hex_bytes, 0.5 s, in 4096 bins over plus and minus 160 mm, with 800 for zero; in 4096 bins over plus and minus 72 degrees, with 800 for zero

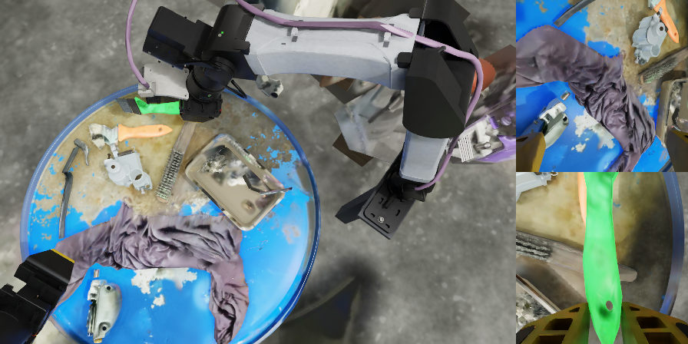R -99 631 283, -35 94 4, -3 -5 100, 20. L -279 564 -27, 10 84 53, 54 -49 68, 82. Camera 742, 4 97 24, 100 -4 0

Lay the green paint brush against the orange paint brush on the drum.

89A997BBF8217F97CCFFF800800800800800800216
